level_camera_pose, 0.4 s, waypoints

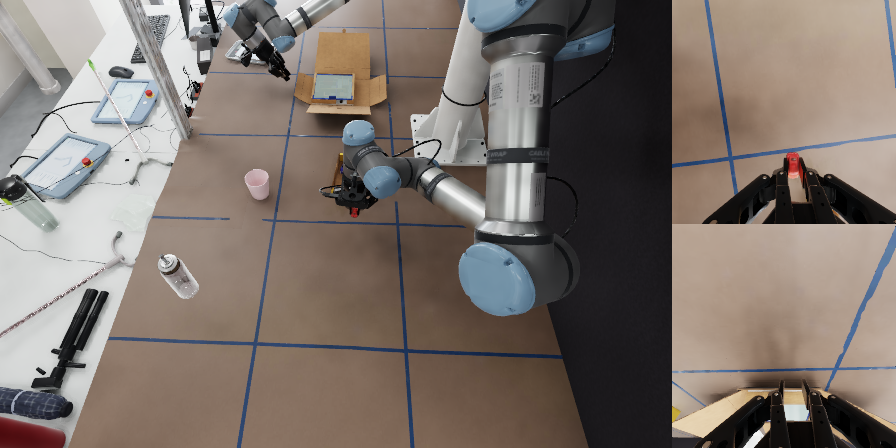R -211 964 1428, 57 82 -3, 5 0 100, 30. L 53 941 706, 0 100 0, -98 0 18, 20. Camera 1020, 0 82 57, 100 1 0
R447741607557582497505500600030 L513735427500600500402500518020

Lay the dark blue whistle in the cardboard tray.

R447741608557582497506500600031 L513735427500600500402500518000
